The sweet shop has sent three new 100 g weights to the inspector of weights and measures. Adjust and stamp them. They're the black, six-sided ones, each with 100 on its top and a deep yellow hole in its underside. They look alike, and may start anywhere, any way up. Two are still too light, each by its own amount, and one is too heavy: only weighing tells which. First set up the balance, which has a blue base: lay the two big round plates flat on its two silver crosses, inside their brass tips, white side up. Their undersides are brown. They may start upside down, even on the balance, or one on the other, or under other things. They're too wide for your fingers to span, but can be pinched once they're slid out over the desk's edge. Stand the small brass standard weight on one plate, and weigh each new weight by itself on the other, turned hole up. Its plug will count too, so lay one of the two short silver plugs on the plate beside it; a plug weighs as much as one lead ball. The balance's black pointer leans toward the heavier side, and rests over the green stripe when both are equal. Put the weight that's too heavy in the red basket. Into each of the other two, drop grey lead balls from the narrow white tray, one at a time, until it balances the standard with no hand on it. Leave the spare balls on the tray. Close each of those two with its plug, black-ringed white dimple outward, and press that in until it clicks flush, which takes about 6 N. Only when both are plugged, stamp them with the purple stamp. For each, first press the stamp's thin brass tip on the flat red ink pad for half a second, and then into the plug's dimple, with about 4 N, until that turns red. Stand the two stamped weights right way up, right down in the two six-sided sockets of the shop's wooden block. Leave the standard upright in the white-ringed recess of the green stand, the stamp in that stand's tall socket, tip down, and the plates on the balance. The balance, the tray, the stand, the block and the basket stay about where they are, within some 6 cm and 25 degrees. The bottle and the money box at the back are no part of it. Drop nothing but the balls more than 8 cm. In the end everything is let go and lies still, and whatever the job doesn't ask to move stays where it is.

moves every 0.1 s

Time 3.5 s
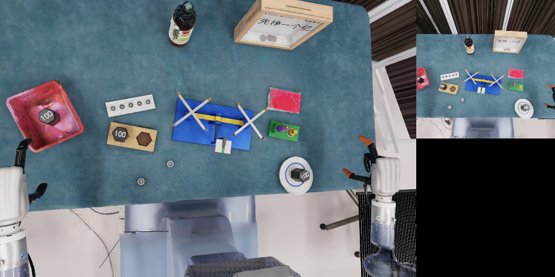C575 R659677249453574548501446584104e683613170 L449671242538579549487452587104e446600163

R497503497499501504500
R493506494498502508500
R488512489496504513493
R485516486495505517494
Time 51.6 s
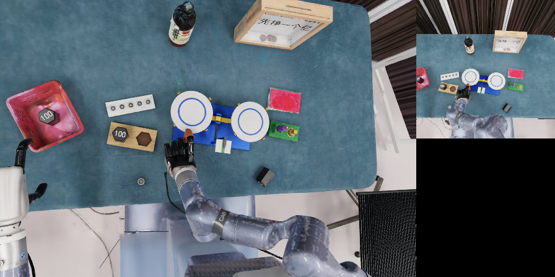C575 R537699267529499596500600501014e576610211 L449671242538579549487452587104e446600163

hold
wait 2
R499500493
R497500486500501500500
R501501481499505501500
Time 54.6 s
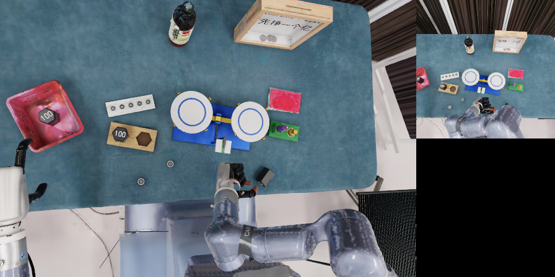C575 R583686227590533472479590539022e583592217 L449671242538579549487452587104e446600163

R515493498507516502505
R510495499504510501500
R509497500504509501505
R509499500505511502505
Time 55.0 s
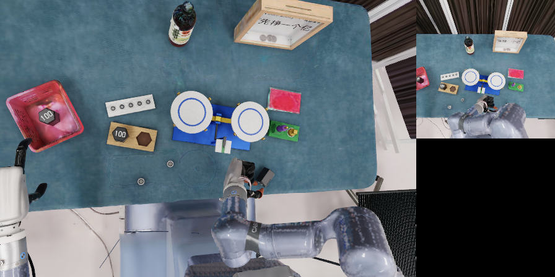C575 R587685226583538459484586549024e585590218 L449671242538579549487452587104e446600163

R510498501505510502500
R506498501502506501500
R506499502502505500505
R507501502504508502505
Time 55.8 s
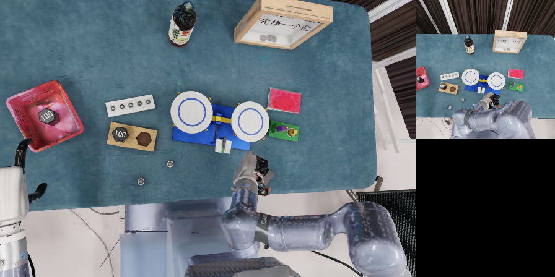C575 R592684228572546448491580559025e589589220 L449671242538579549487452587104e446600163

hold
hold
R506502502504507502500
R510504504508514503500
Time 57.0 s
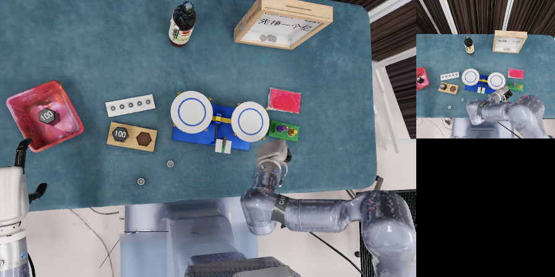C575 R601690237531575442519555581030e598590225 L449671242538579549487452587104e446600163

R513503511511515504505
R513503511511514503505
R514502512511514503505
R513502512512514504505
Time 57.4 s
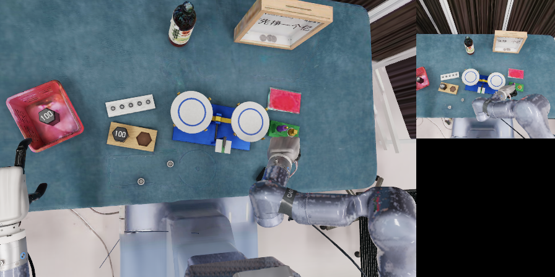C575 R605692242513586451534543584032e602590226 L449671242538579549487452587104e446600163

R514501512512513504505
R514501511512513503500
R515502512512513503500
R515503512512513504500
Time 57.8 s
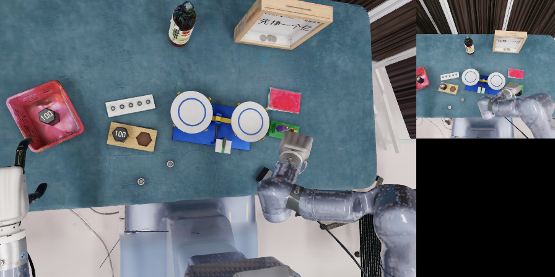C575 R610693247498594466548530582032e606591227 L449671242538579549487452587104e446600163

R515503511512513504500
R515503511512513504500
R515505512513512504500
R516506512513512503500
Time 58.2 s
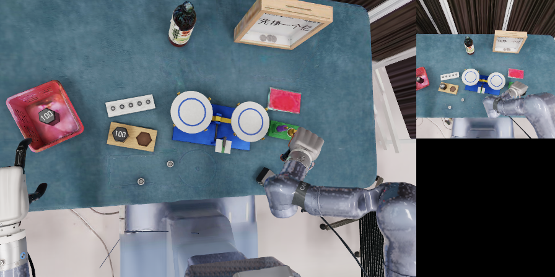C575 R615694253486598487562519576032e610593228 L449671242538579549487452587104e446600163

R517508511512512503500e512515503
R517510511513512504500e513517503
R517512511513513504500
R517513511512512504500
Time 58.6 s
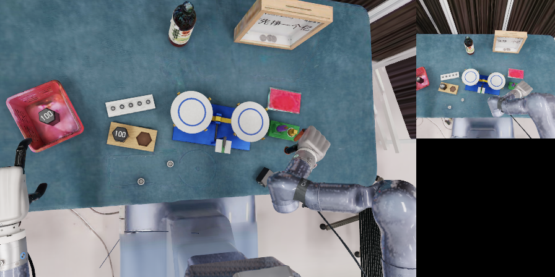C575 R621698258478597510574510566033e614599229 L449671242538579549487452587104e446600163

R518513512513512504500
R518513511513511503500
R512510506507506501500
R510508504505505501500
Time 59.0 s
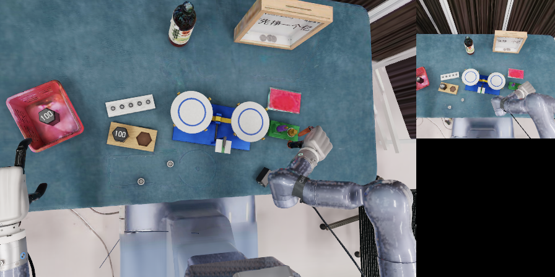C575 R627703263476593528582504557033e616605229 L449671242538579549487452587104e446600163

R509507506507506502500
R510508505506505501500
R508506504505504501500
R506505503504503501500
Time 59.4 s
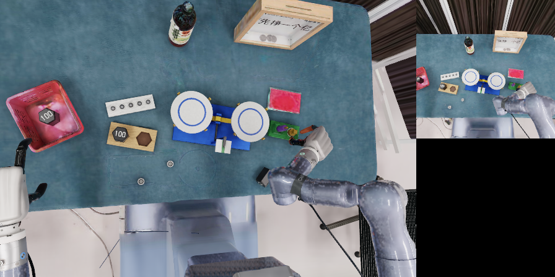C575 R630705265476590538586501551033e617609229 L449671242538579549487452587104e446600163

R505504502503503501500
R505504502503503501500
R505504503504503501500
R506505503504503501500
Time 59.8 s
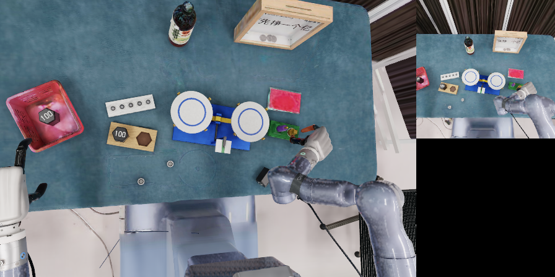C575 R631707266476587544588500547033e617611229 L449671242538579549487452587104e446600163

R504503502
R502501500
hold
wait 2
R500507502
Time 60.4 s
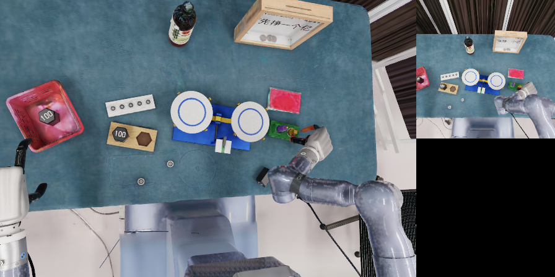C575 R632708267477586545589500546033e617613228 L449671242538579549487452587104e446600163

R499515503
R498519503
R499517502
R499511502
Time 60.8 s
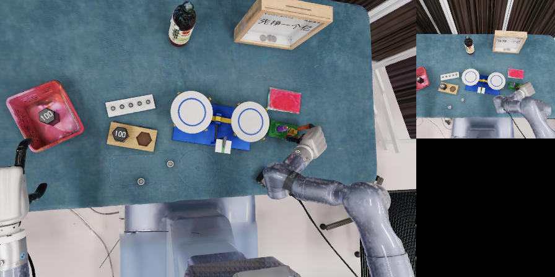C575 R632714268476586545589500546033e616618227 L449671242538579549487452587104e446600163

R500506501500500500489
R500503501500500500489
R500501500500500500472
R500500500500500500476
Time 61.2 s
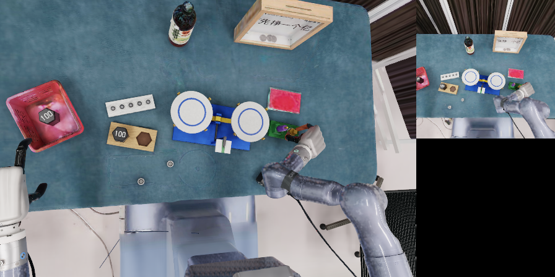C575 R631715268476586545589500546024e615619226 L449671242538579549487452587104e446600163

R500500500500500500480
R500500500500500500480
R500500500500500499480
R500490500
R500480500
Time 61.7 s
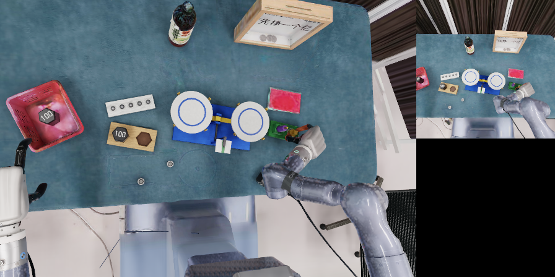C575 R631713268477587544588500547024e615618227 L449671242538579549487452587104e446600163

R501484502
R500493503
hold
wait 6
R493493494500499500490
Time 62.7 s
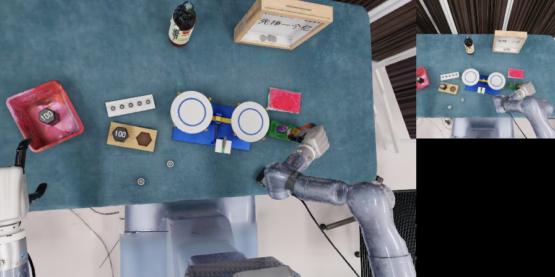C575 R631710268477586545588499547024e616614228 L449671242538579549487452587104e446600163

R486487488500498500490
R474478485499496500490
R466472486499495500490
R459470497500494501490
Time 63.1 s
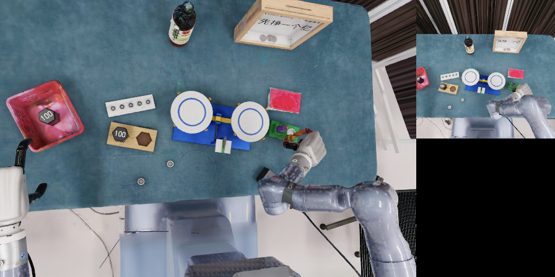C575 R620701262474587542586500551024e611608228 L449671242538579549487452587104e446600163

R456471507501494500490
R460477512501495500490
R466484513501496501490e485496497
R469487513501497501490e487499497
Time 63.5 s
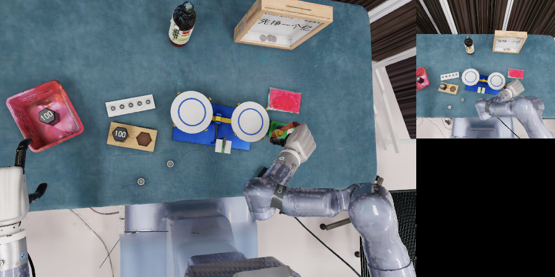C575 R604692266471587541582500557024e603604227 L449671242538579549487452587104e446600163

R468492513501497500490
R466496514501497500490
R467499512500497501490
R472504510500497501490
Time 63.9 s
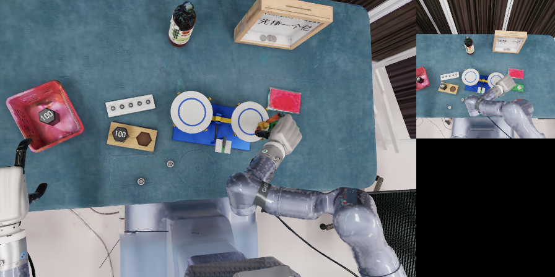C575 R591690271469587540579500561024e595605224 L449671242538579549487452587104e446600163

R476509509
R486515505
R494518501
R500517499
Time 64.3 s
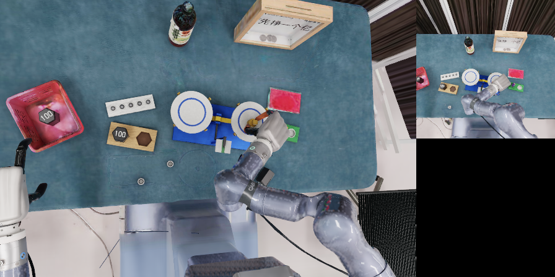C575 R586695273469586540579500562024e591610221 L449671242538579549487452587104e446600163

R501513499
R501507499500499500514
R501503500500499500506
hold
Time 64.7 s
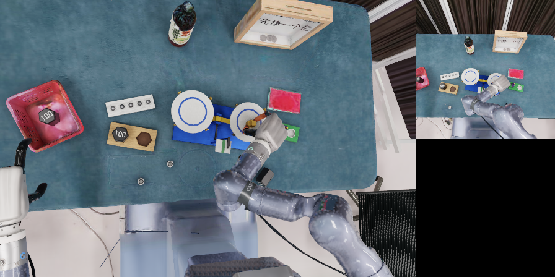C575 R586698273468586539578501562024e590612221 L449671242538579549487452587104e446600163

hold
hold
hold
R501498500500500500514
R501496499500500500514
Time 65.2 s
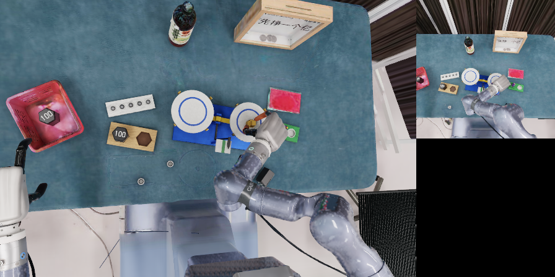C575 R587697273468586539578500563030e591611221 L449671242538579549487452587104e446600163

R503479496500500500509
R504464493500500500505
R503473498
R500491500
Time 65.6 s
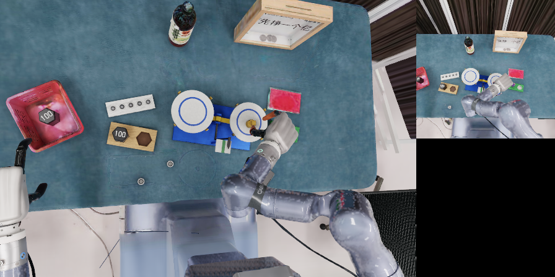C575 R588688272469586540578500562033e593604224 L449671242538579549487452587104e446600163

R499500498
hold
hold
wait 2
R506499501499496499500 L510505500499503502500
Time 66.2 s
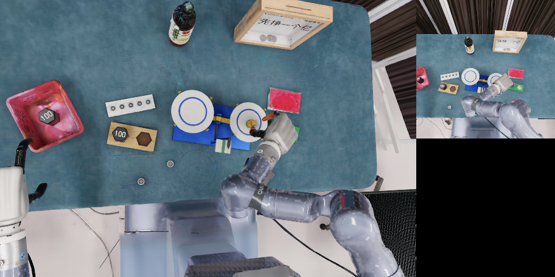C575 R588688271468587539577500563033e595603224 L449671242537579549487452587104e446600164

R514497502499492499500 L520510499497506504500
R521495504500489498500 L530514499496509504492
R523495503499488498500 L533516499496510504492
R523496502499488498500 L533517499496510504500
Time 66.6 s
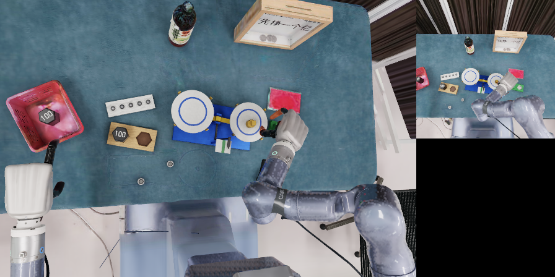C575 R595686272464588533566499575033e603598227 L460677243537584540501457590099e446601166

R522497500499488498500 L533517499496510505487
R522498498499487498500 L534516499496511505486
R522498497499487498500 L535516499495511504500
R514499498499493498500 L520510499497506503500
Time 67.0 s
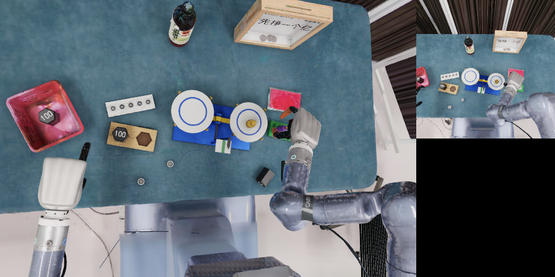C575 R603685272462589525552498585033e613593229 L472683243535589530517463591084e447603171

R513500496499493499500 L521510499497506503486
R515500494500489499500 L528514498496509505486
R522501492499488497500 L535517498496510504500
R513500495499493498500 L520510499498506502500
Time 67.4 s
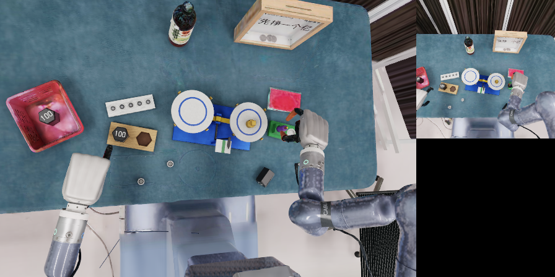C575 R609685270460590519540498592033e620591229 L483688243533592522529468590070e448605175

R513500495500493499500e519500499 L521510499497506502486
R515500493500489499500e524500498 L527514499496509505485
R522501490499489497500 L535517498495510505500
R513501494500493498500 L520510499497506503500
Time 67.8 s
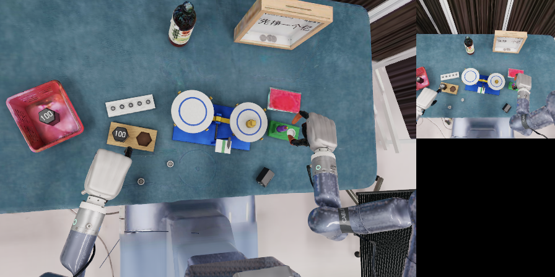C575 R614685267460591514527497596033e628590228 L493693243529595514541475588055e449607180

R512501494500493499500 L521510498497506502487
R515500492500489498500 L526514498497508505487
R521500490500488497500 L534517498495510505500
R513500494500493498500 L521510499497506502500
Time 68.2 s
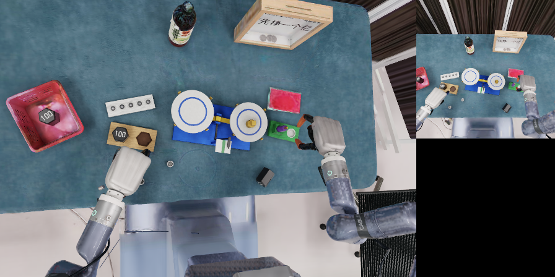C575 R619685265460591508512496599033e635589227 L503699243524597506552482584041e452609185

R514500494500494498500 L521509499497506502494
R515500492500489498500 L527514499496509505493
R521501490500488498500 L534516499496510505500
R514500494500494499500 L521509500498506502500
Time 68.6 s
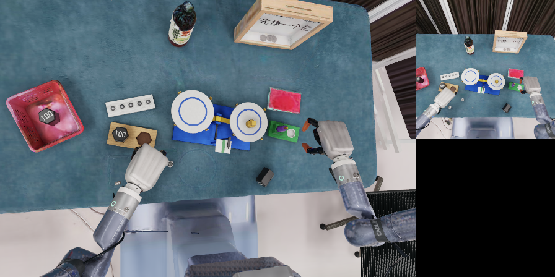C575 R625685262461592503498496600033e642587225 L513704243518598500562489578035e455612192

R514499494500493498500 L520511498497506502500
R515499493500488497500 L525517498496508505500
R522500491500489496500 L531518497496509505500
R525499490501486497500 L527516499497508504500
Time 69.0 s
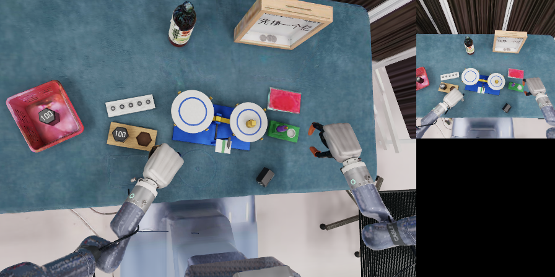C575 R630685259463593497482496598033e648585222 L523710242511599493571497571035e460614198

R528498488501482497500e526493482 L524516499497507503500
R533498487501482495500 L514509499498504502500
R533498487501482494500 L505502499
R532498487500481494500
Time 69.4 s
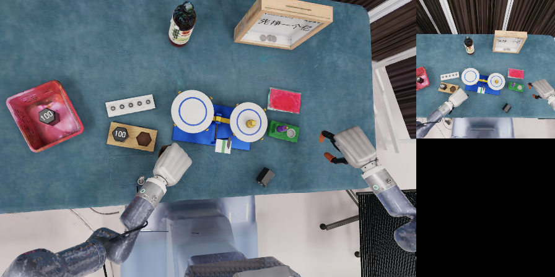C575 R641684254469595489456496590033e657584216 L527713242508599490574500567035e463616201

R530498488500483495500
R521498494501489496500
R516499494501491497500
R514499494500490498500
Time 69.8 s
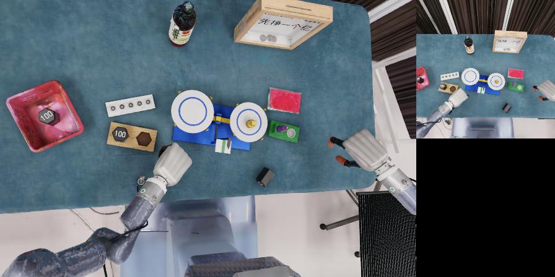C575 R649683251476596485441498581033e660585214 L527713242509599490574500567035e463616201

R515500493500491498500
R512500495500493498500
R509501496500495499500
R507501497500495499500
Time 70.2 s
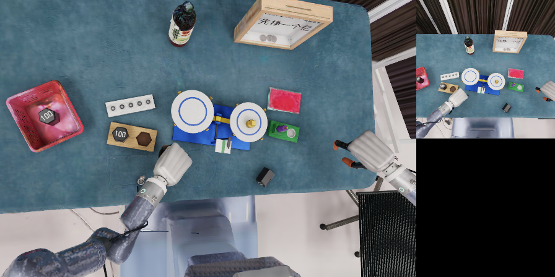C575 R653683250479596483433499575033e662587213 L527713242509599490574500567035e463616201

R507501496500495499500
R507500496500495499500
R508500495499496499500
R506501496500497499500
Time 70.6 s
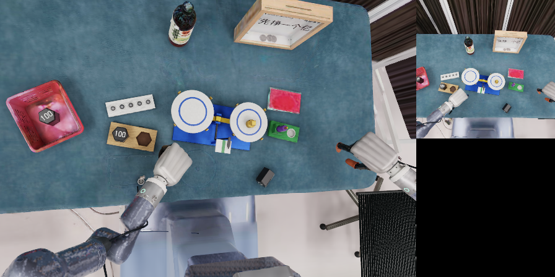C575 R656682249481596482429499570033e663588212 L527713242509599490574500567035e463616202

R503501498
hold
hold
hold
L500508500
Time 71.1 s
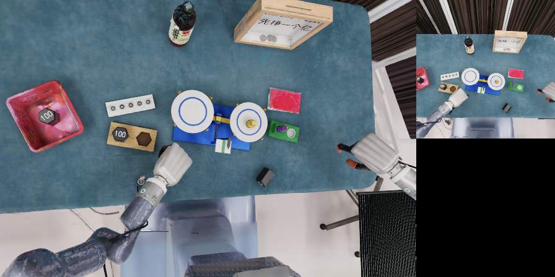C575 R656683248481596482428499570033e664588212 L528714242509599490574500567035e463617201

L500514500
L500511499
L500506498500500500486
L500504498500500500486
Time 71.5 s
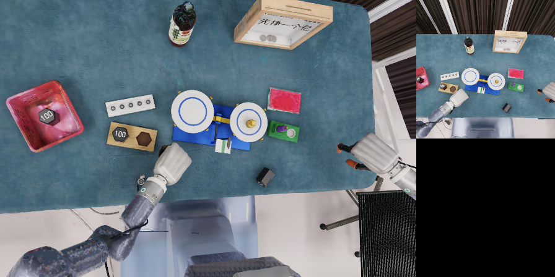C575 R656683248481596482428499570033e664589212 L528717242509599490574500567023e464620201

L499503499500500500478
L499501499500500500482
L499501499500500500486
L499501499500500500486
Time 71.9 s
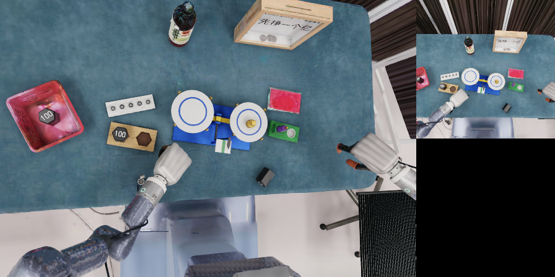C575 R656683248481596482428499570033e664589212 L528717242509599491574500567019e464619201

L499501499500500500486
L499491500
L499481500
L500486501
